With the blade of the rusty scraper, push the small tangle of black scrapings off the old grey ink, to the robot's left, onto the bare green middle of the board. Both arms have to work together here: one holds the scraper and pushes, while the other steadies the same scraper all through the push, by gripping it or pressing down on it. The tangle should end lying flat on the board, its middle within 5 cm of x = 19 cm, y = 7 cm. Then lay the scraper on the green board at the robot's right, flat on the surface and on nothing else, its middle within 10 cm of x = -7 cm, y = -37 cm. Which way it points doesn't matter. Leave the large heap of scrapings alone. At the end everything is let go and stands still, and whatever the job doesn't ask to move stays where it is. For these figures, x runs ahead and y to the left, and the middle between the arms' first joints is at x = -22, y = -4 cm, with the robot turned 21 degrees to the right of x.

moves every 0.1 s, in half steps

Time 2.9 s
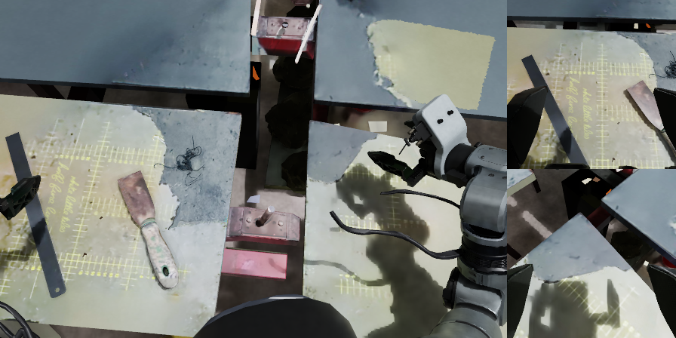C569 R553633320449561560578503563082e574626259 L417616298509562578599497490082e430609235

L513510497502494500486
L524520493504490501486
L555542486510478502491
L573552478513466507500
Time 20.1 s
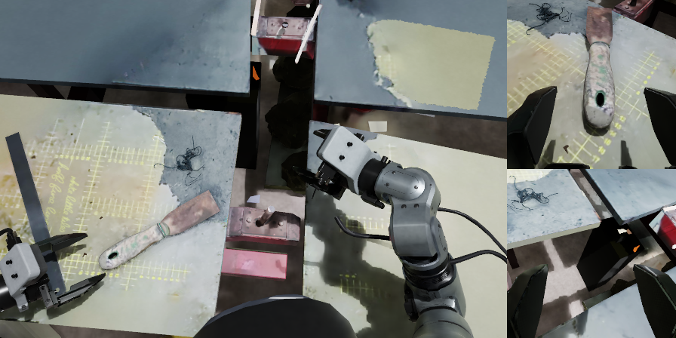C569 R519633315433549556553480582060e563635259 L437648276576545546552500414067e430618218

L499502496
L499502496
L499502496
L499502496
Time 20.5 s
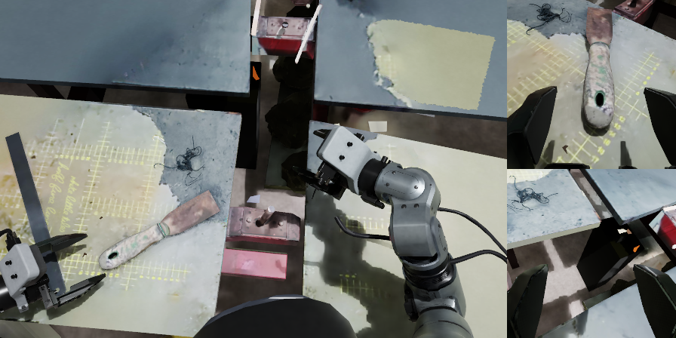C569 R519633315433549556553480582060e563635259 L437648276577545546552499415067e430618218

hold
hold
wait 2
L505512503
L511522507500502498500
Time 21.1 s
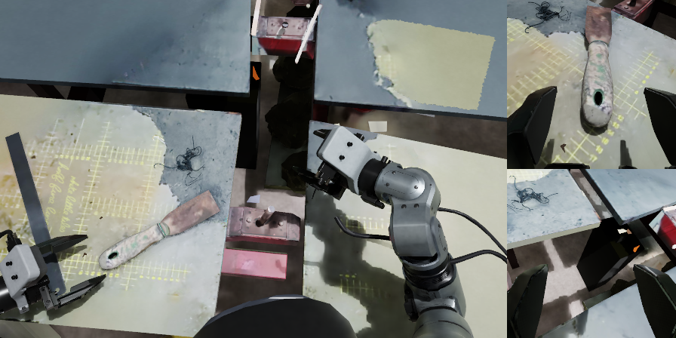C569 R519633315433549556553480582060e563635259 L437648276577545546552498415067e430618218

L520542513
L525558516502502499500
L525562516
L523558514502504500500
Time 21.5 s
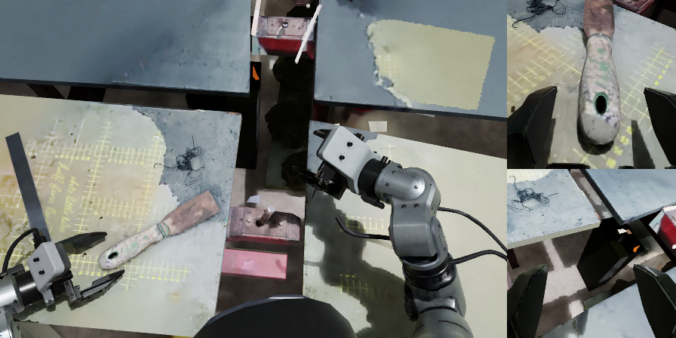C569 R519633315433549556553480582060e563635259 L442657279579541546551499414067e433624222

L517542508
L511530505
L506516501
L503508503
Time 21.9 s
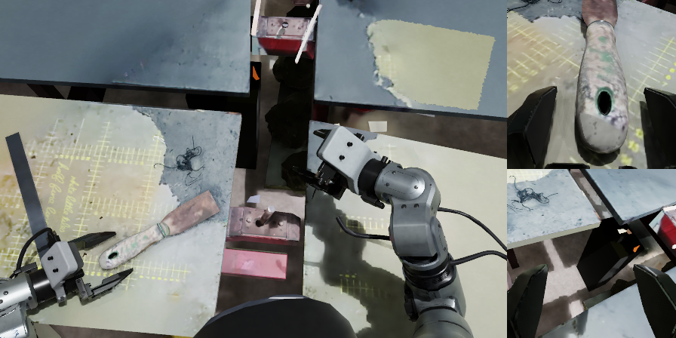C569 R519633315433549556553480582060e563635259 L443661280579542545551499414067e434627224

L504504501e497494505
L504504501
L504502501
L503500503
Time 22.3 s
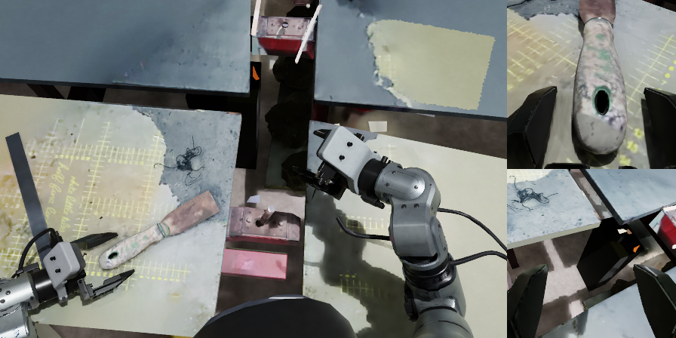C569 R519633315433549556553480582060e563635259 L444662279579542545550499413067e434626224

hold
hold
hold
hold
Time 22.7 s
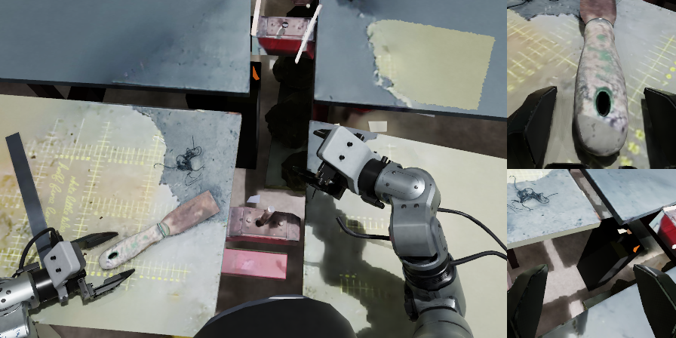C569 R519633315433549556553480582060e563635259 L444662280579542545550499413067e434626224

hold
hold
L500500500500500500460
L500500502500500500460
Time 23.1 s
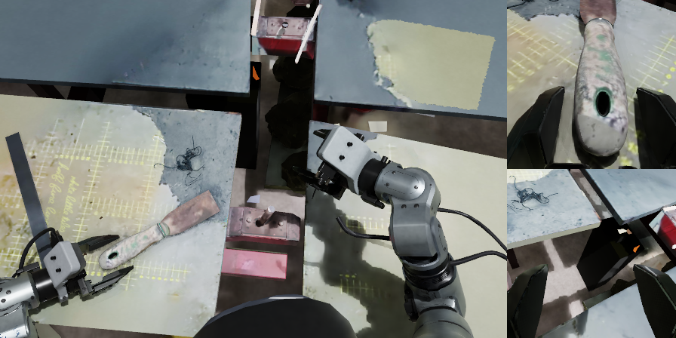C569 R519633315433549556553480582060e563635259 L444662280579542545550499413046e434626224

L500500502500500500460
L498500500500500500464
L499502498498500500464
L500500498500500500464
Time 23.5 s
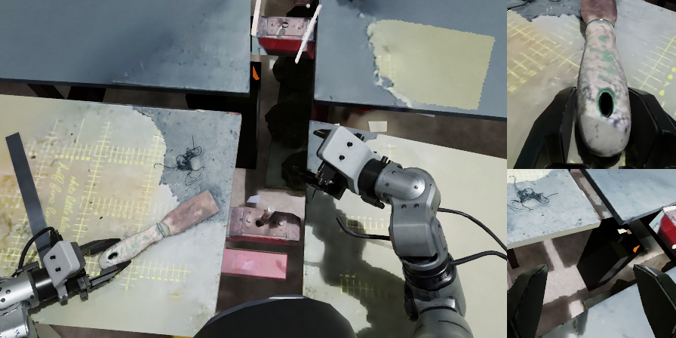C569 R519633315433549556553480582060e563635259 L444662280579542545550499413037e434625224

L500482500498500501490
L501464502495498505490
L508428529483494519490
L518402556474492531490
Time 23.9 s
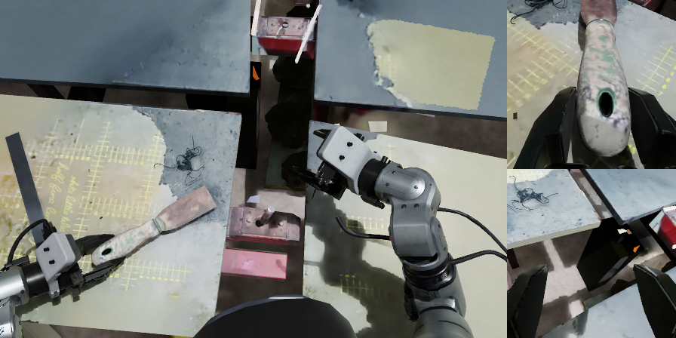C569 R519633315433549556553480582060e563635259 L443656281576548544551498414037e431620222

R482500498504494499500 L530396575464490541490
R464500496509490498500 L537414579457486543490
R417500487519476496500 L536438564451482550490
R383500481528466494500 L533452551448478554490
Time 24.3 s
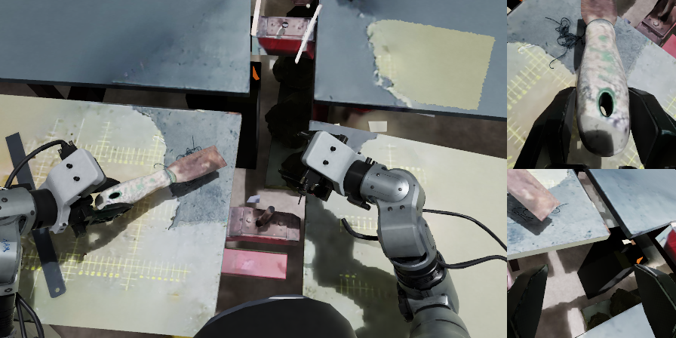C569 R510633314428545552546474585060e560636260 L451634298556576535555497417037e431605238

R366500477535460492500 L534464539446478553490
R368504477533462491500 L534468539450478554490
R388506480529468492500 L520478536458476550490
R405506484524472493500 L515484532465478543490
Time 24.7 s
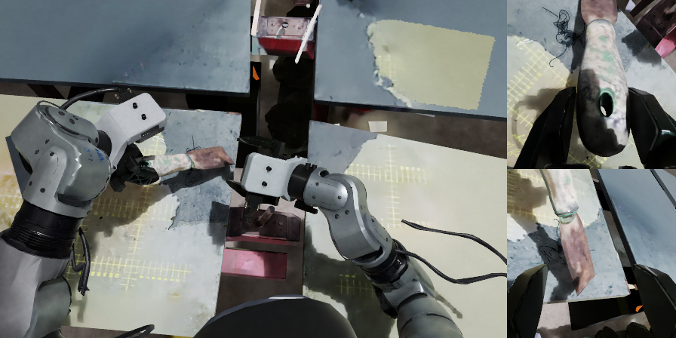C569 R489633310419539544526457587060e553636264 L461627305529595514562493422037e444592257

R437506489516482493500 L503490523478482532490e578450543
R457504492511488496500 L498490516487488522490
R480502497507494497500 L492496506494492509490
R490500500 L495494505499496506490
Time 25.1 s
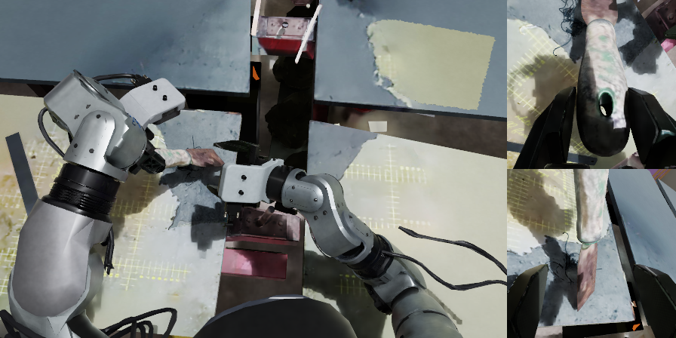C569 R482633309417539540518452586060e550636265 L462626307517598507567493426037e454587262

R496498501 L495492505
L499490506
L501490506
L501490504
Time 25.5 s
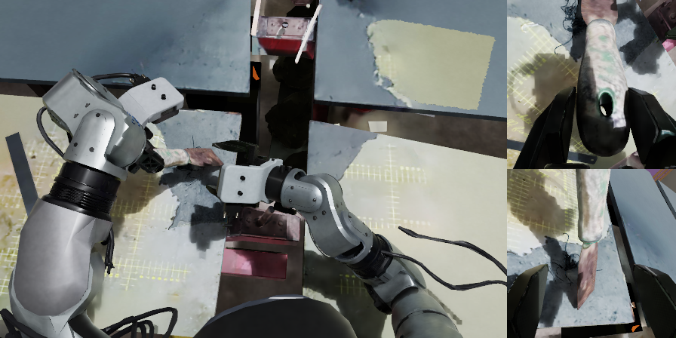C569 R482634309417539539518451586060e550636265 L461626308517598507567494426037e455587262

L499494504
L500496502
hold
hold
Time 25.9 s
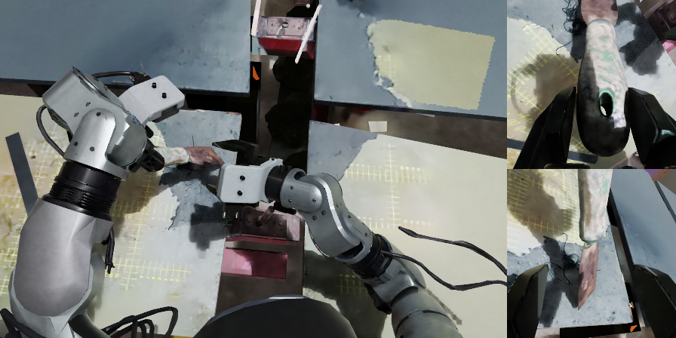C569 R482633309417539540518451585060e550636265 L462625308516598508567495426037e455586262

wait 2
R488506506 L500508500
R477514511 L500516500
R458528521 L500520500
R444540528 L500520498
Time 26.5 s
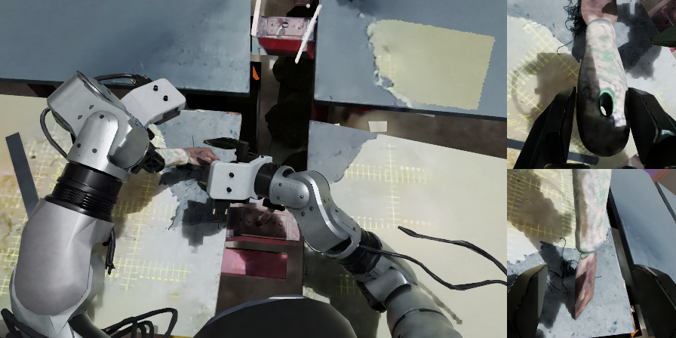C569 R478635311417538540518451585060e547636266 L461627308515599508568496426037e454587262

R444542530 L500512498
R448542527 L502506499e501488496
R465530518 L502504499e503484497
R477522511 L500506498
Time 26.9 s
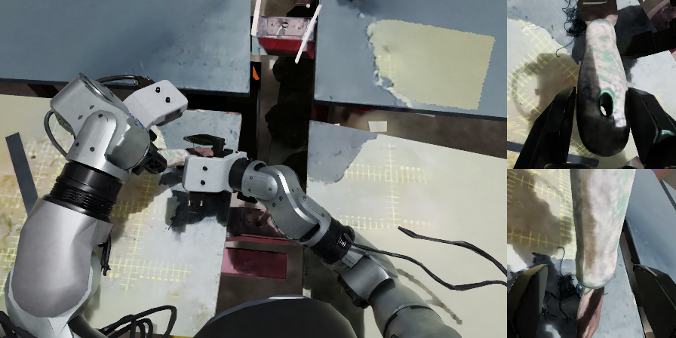C569 R468642316417539540518451585060e540634268 L462628308515598508567496426037e454586262

R487510503 L497506497
R494504501 L498504500
R496498499
R496496499
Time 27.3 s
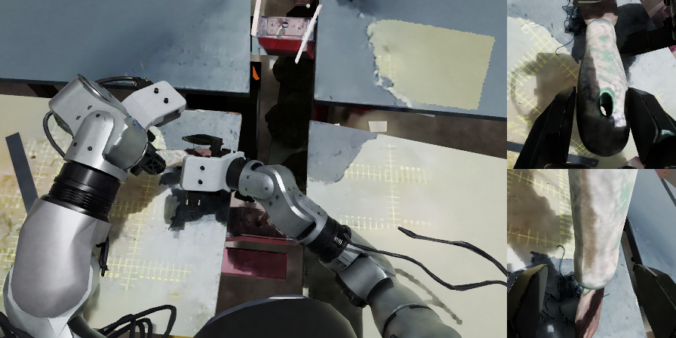C569 R468643317417539541518450585060e539634268 L461628308516598508568495426037e454586262

R497496497
R499496498
R499496498
R499496498
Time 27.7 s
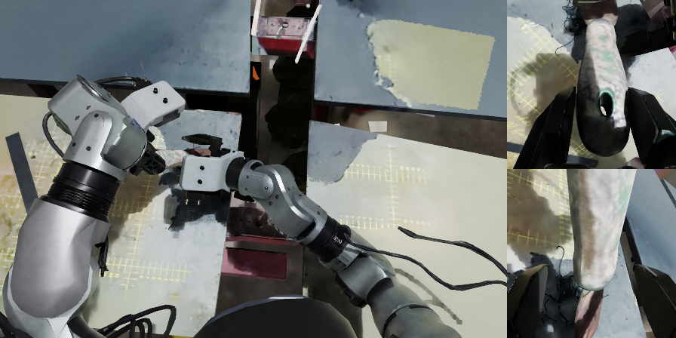C569 R468643317417539541518450585060e539634268 L461628308516598508568495427037e454586262

hold
hold
R500500500500500502460
R500502500498500501460
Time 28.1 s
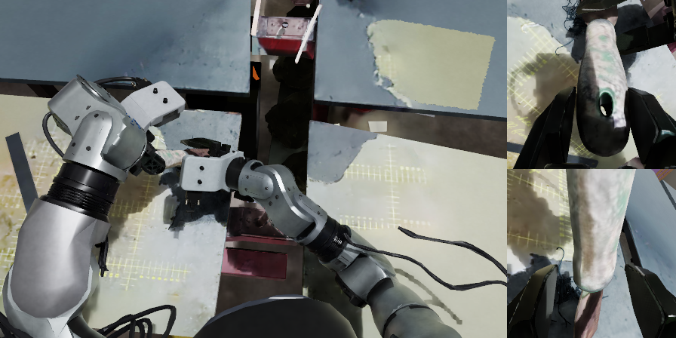C569 R467642317417539540518450585047e539634268 L461628308516598508568495427037e454586262

R500500500498500500460
R502502500500502500472
R502502500500502500476
R500502500500500500476
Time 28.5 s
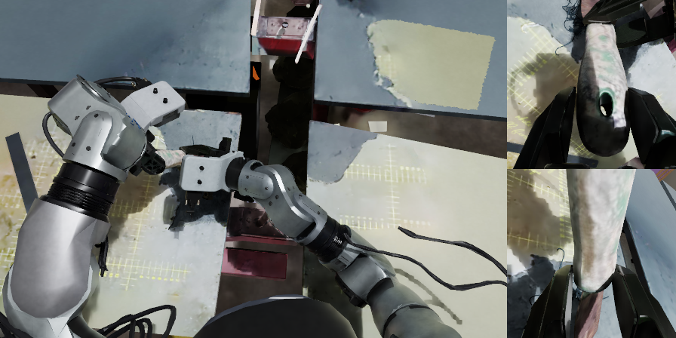C569 R467642316417538540518450585025e539634268 L461628308516598508568495427037e454586262

R500502500500500500476
R498502500495500505490 L507494506506500493490
R498502500489500512490 L515488514511500486490
R501500502486500517490 L522482520515500479490
R503496503484500517490 L526480520518500477490
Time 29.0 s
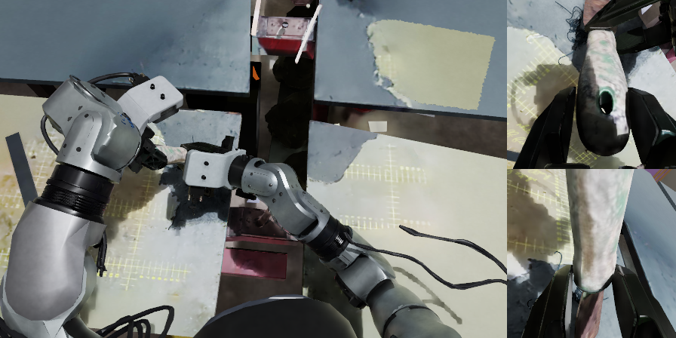C569 R468642318415535540522455587025e539635268 L463627310522597514568495427037e453586261

R503496503484498517490 L528478519518502475490
R502494500482498516490 L528478519518502475490
R500494500481496518490 L528478519518502477490
R500494502481496518490 L528478521518502477490
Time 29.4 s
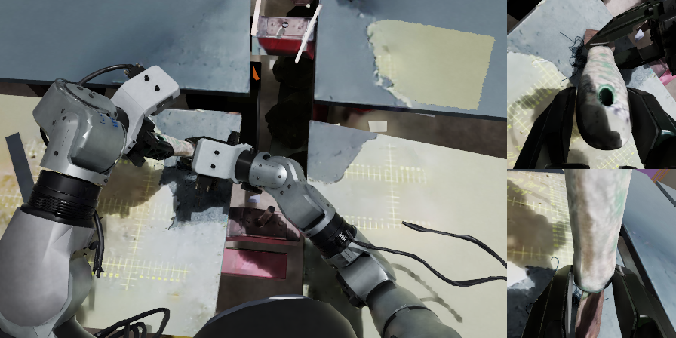C569 R469640319412530538526464590025e539635267 L466624314533591524568495427037e451587260

R469496491487494513490 L494484507512502484490
R441500482492494508490 L461488493507502489490
R418502475495494503490 L438490485503500495490
R416502474498494500490 L434492485
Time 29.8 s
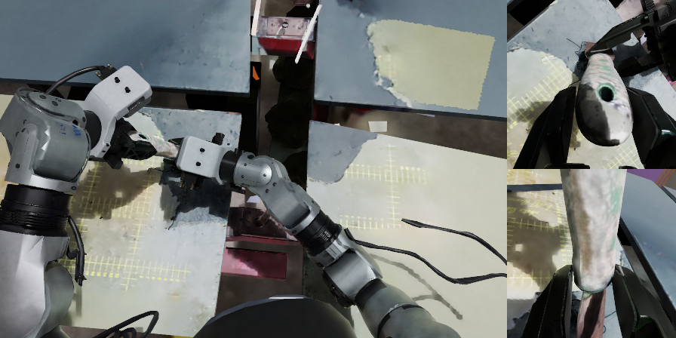C569 R461640318410527535527471592025e533633268 L458624313537589528570494428037e446588257

R416504474500494498490 L434492485
R416504474502492499490 L432494482500502498490
R417504470502492499490 L433492478
R418504466502492499490 L434492476
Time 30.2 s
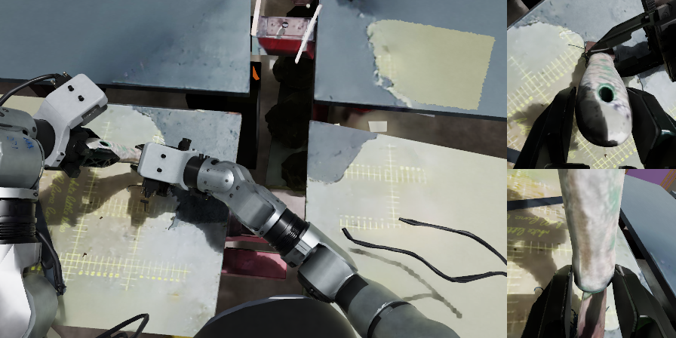C569 R447640315410527534526471592025e524629268 L444624310535589529571495430037e443589255

R424502464502492499490 L443492472501502496490
R434502464502492499490 L451492472
R447502465502492499490 L465490473
R467502476502494499490 L483490484
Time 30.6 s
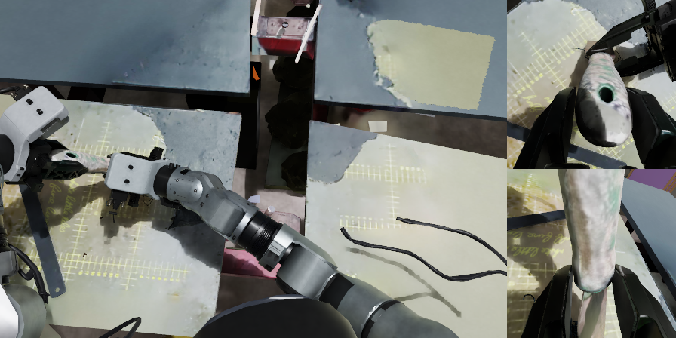C569 R437640311409527533525471592025e517624268 L434624306535589530572495431037e440589252

R473502473500494498490 L492490484498504500490
R478504472500494498490 L492492482496504501490e498484491
R474504469500494498490 L492492480495504503490e498482491
R478504472500494498490 L494494482496504501490
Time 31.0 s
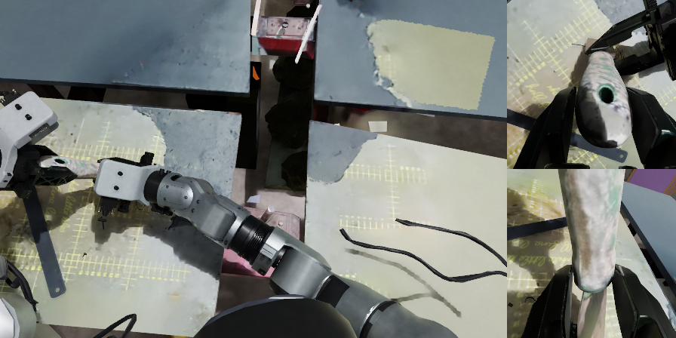C569 R434639309409526533525471592025e515623267 L432623304533590529572495431037e440588251

R481506475501494496490 L495496485
R483506477501494496490 L495494485496504499490
R480506473499494496490 L495494485494504499490
R482506473499494498490 L495494485494504501490
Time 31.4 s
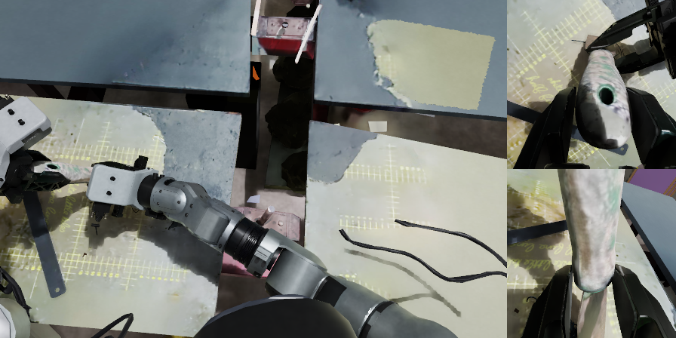C569 R432639307409526533524470592025e513622266 L429624302532591528573496432037e439587250

R485506478499494498490 L501494488
R490506481500494498490 L506494493
R492506484499494498490 L508494494
R493504484499494498490 L507494496
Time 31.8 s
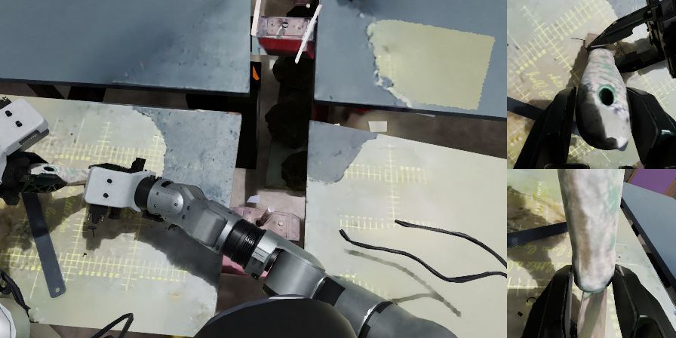C569 R431639306409526532524470592025e512622266 L428624301531591526573495432037e439587250

R493506484499494498490 L509492496
R493506484499494498490 L507492496
R493504486 L509494496
R494504488 L509494498
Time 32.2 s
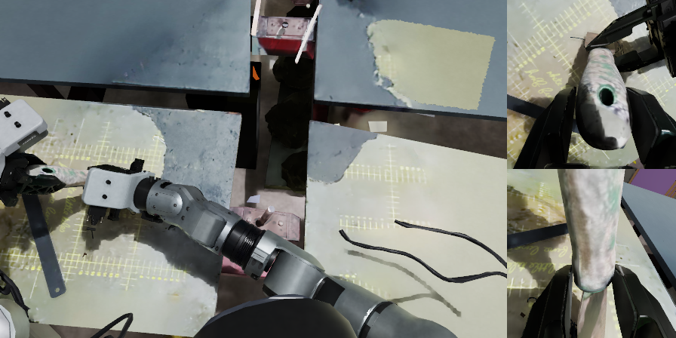C569 R431639306409527532523470592025e512622266 L428623300530592526573495432037e439587250

R496504491 L510494500
R498504491 L510494500
R498504491 L510494500
R497504493 L510494500
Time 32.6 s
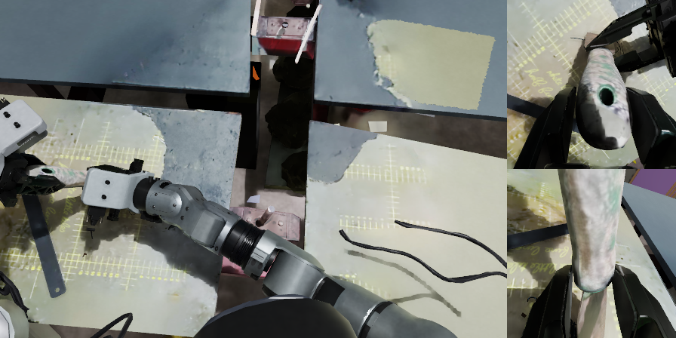C569 R431639306409527531523470593025e512621266 L428623300530592525573495432037e439587249

R497506493 L510496500
R497506493 L508496500
R497506493 L508496500
R499506494 L508496500
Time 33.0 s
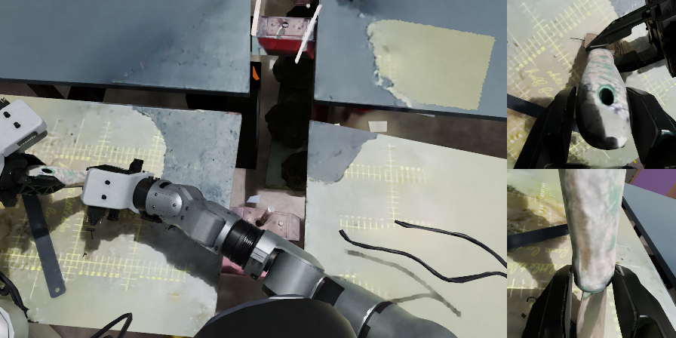C569 R431639305409526531523470593025e512621266 L428623300530592526573495432037e439587249

R499506494 L510496500
R497504493 L508496500
R499506494 L508496500
R499506494 L508498500
R497504493 L508496500
R491504488 L501496494501502494490
R486506482 L494498490501502494490
R482506479 L491498488504502493490
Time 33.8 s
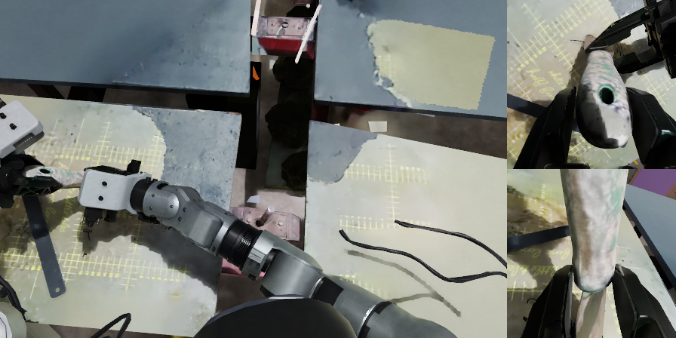C569 R430639305409526532523469592025e511620266 L427623300531591527572496431037e438587249

R484508482 L493500488501502494490
R484508480 L491500486
R486508482 L491502486499500496490
R484508480 L489504485
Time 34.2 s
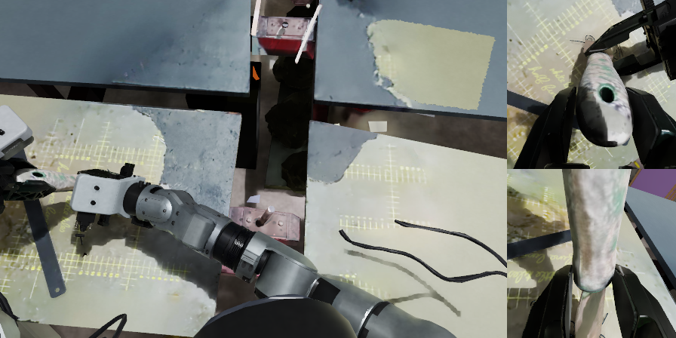C569 R428638304409526531523469592025e510619265 L426622299532590528572496431037e437587247

R484510480 L491504486
R490510483 L494504488
R493510486 L498504491
R497510487 L502504492
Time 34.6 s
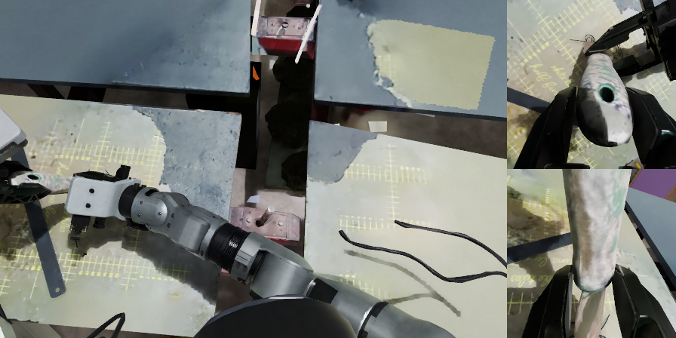C569 R426638303409526532523469592025e508617265 L424622298532590529572496431037e437586247

R497510487 L502504492
R497508487 L502504492
R497510487 L501504494
R497510487 L501504494
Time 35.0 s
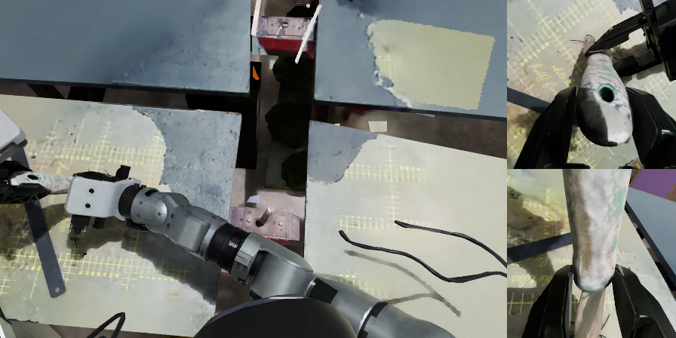C569 R426638303409526532523469592025e508617265 L424622298532590529572496431037e437586247

R496510489 L501504494
R496508489 L503504495
R496510489 L503504495
R496508489 L503502495
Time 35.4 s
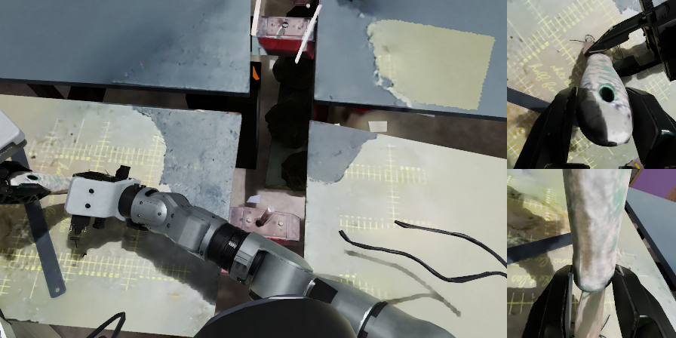C569 R426638303409526531523469592025e508617265 L424622297533590529572496431037e437586247

R498508489 L503502495
R498508489 L503502495
R505500489 L512494494
R512494491 L517488496
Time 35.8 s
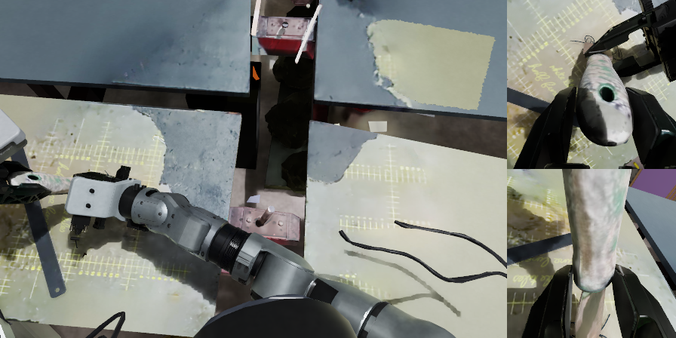C569 R426638302409526531523471593025e509618265 L425622297533590528573495431037e438586247

R531496501 L536490506493500503490
R547500517 L551496520489500510490
R541510520505498497490 L543508518489502514490
R528522513505500497490 L524522512490500516490
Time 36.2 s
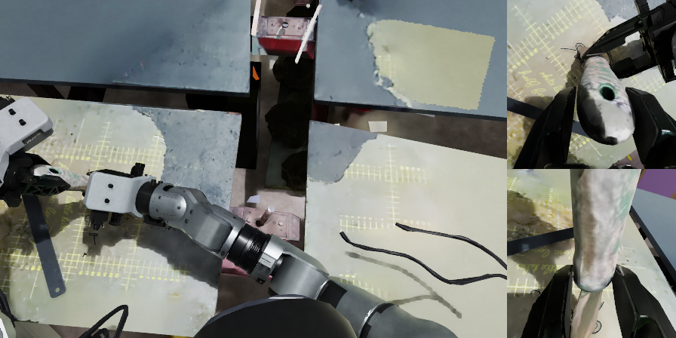C569 R432638303408526528521472594025e514625265 L431621299531592523573493432037e439583248

R509524504505500495490 L500524502493500513490
R500522500503502495490 L490524498495500511490
R489522493499504494490 L477524493498500508490
R484520490499504494490 L472522489498500508490
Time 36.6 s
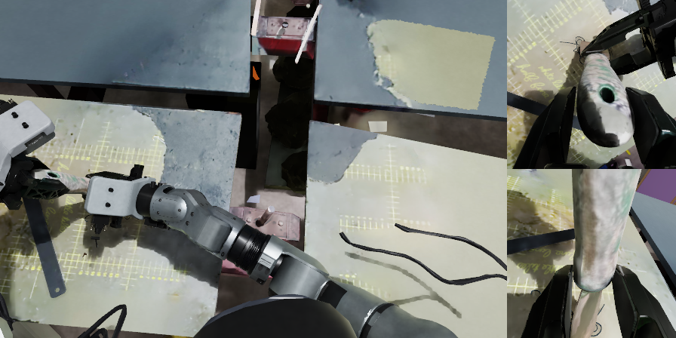C569 R431639302407525528520469593025e514624265 L430622297528594521574493433037e439583247

R482518488497504495490 L473518492501502506490
R487514493 L482512496501502506490
R490514491 L484510496
R490514491 L486510497
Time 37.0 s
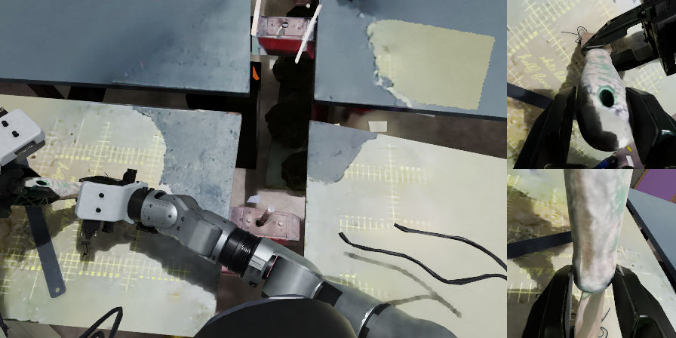C569 R429639301408525529520469593025e512623264 L427623296527594521574494433037e438583246

R486512489 L484510496e502494499
R487512487 L484508496e502494499
R489512487 L486506497
R494512490 L493506503
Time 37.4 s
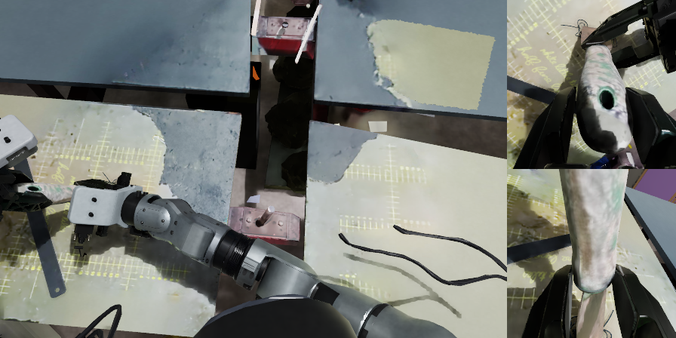C569 R427639300408526529521468593025e510621263 L425623294526594520573494432037e438583246

R496510493 L497504505
R497510493 L501504506
R497510493 L501504506
R499510494 L500504508
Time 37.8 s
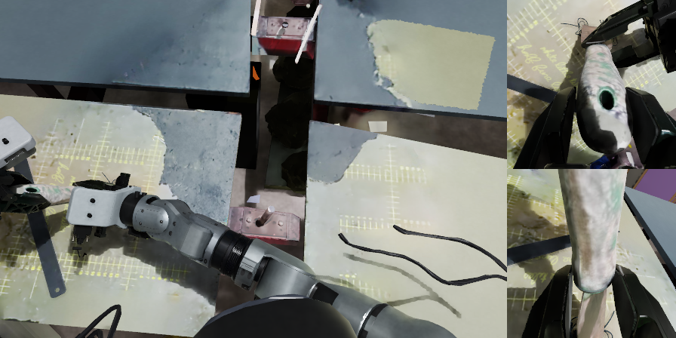C569 R426640299408526529521468593025e509620263 L424624293526595520574494433037e438583245

R499510494 L500502508
R499510494 L502502509
R499510494 L502504509
R499510494 L502504509
R499510496 L502504509
R499510494 L502504509
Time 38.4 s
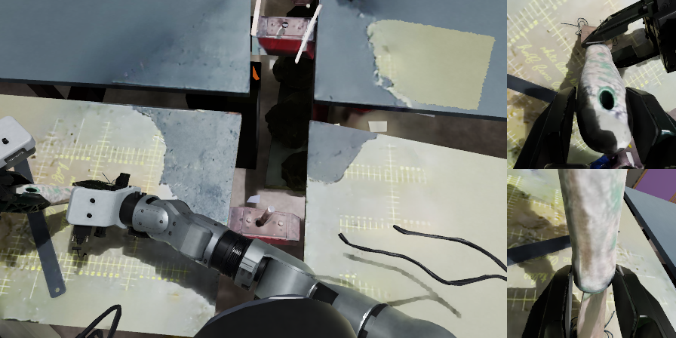C569 R426640299408526529521468593025e509620263 L424624293526595520574494433037e438583245

R499510494 L502504509
R499510494 L502504509
R501510496 L502504509
R496510489499500496490 L496504499495502511490
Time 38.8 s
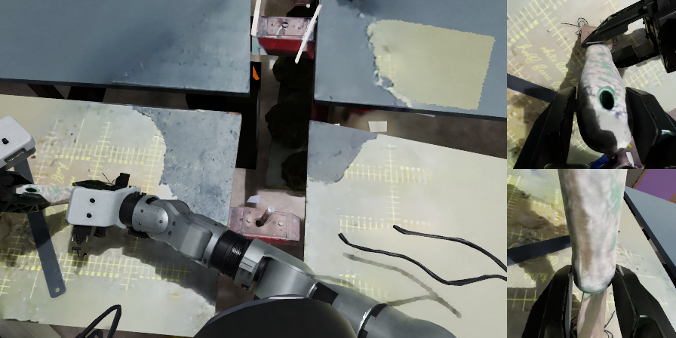C569 R426640299408526529521468593025e509620263 L424624293526595519574494433037e438583246

R492512484501500494490 L490506491485500519490
R493512484501500494490 L490508491485500519490
R492514482502500492490 L488510489485500519490
R492512482502498492490 L486508489486500517490
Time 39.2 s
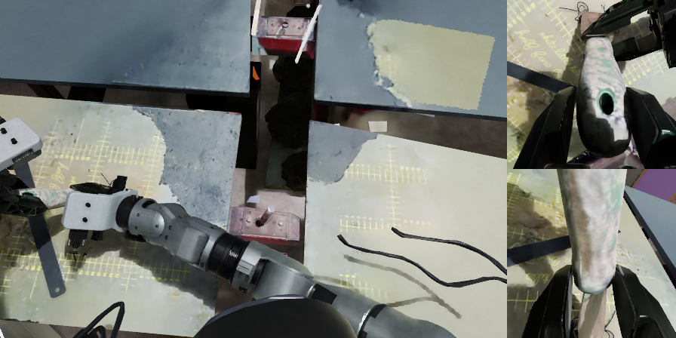C569 R425640298408527530521467592025e508620263 L423624292519597513574495433037e439582246

R490514479502498492490 L487508487483500519490
R490512479502498492490 L487506487483500519490
R491512477502498492490 L485506484483500519490
R489512475502496492490 L485504484483500521490
